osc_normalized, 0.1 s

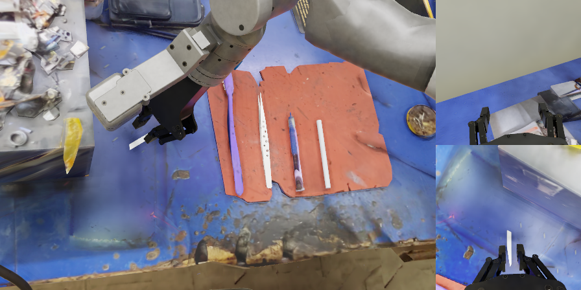R 387 109 37, -19 28 -94, 82 57 0, 16. L 460 334 317, 93 -24 -27, -25 -97 0, 72. Camera 145 215 720, 30 -26 -92, -7 -96 26

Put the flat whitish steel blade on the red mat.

[-0.002, -0.001, -0.027, 0.000, 0.000, 0.000, 0.58, 0.000, 0.000, 0.000, 0.000, 0.000, 0.000, -1.00]
